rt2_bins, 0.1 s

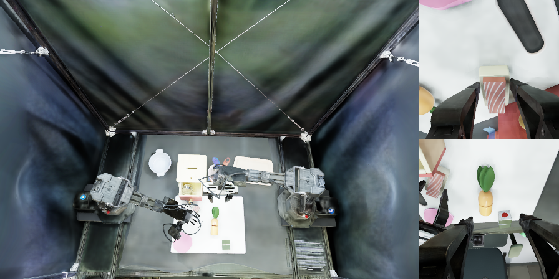R -1 -55 163, -29 0 -96, 0 -100 0, 53. L -48 73 29, 12 -12 -99, 57 82 -3, 38. Camera -212 11 1236, 44 -1 -90, 2 -100 2

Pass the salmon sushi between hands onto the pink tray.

0 128 128 128 128 128 128 36 127 126 132 127 129 129 154
